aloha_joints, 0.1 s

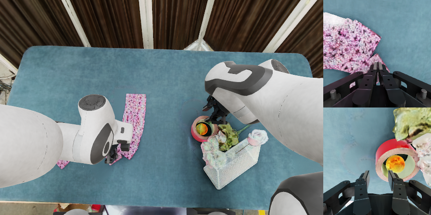R joints 9 6 -12 -148 39 142 2, 417 -221 89, -5 37 -93, -99 -12 0, 35. L joints -16 5 -5 -163 -14 152 37, 262 135 26, -29 -2 -96, -96 0 29, 1. Camera 154 -39 846, 35 0 -94, 2 -100 1
[-0.286, 0.094, -0.087, -2.843, -0.236, 2.653, 0.637, 0.02, 0.163, 0.098, -0.207, -2.576, 0.683, 2.487, 0.033, 0.41]

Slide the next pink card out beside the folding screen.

[-0.234, 0.164, -0.010, -2.825, -0.167, 2.697, 0.704, 0.00, 0.163, 0.098, -0.207, -2.576, 0.683, 2.487, 0.033, 0.41]
